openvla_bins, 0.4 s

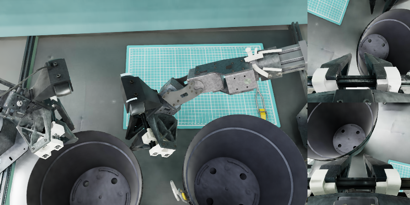R -47 84 630, -62 59 51, -27 -77 58, 27. L -181 64 615, 47 42 78, 37 71 -60, 29. Camera 767, -2 -45 -89

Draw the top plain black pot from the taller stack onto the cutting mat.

127 128 127 128 128 128 127 128 128 128 128 128 128 111
